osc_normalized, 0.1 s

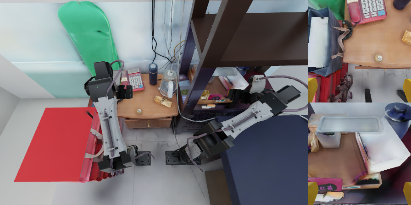R 276 -423 676, 84 -1 -54, 0 -100 2, 94. L 274 199 677, 51 3 -86, 2 -100 -2, 94. Camera -95 24 1236, 48 0 -88, -1 -100 0

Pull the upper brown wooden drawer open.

[0.012, 0.029, -0.011, -0.001, 0.008, 0.042, -1.00, -0.015, -0.021, -0.059, 0.010, -0.012, 0.012, -1.00]
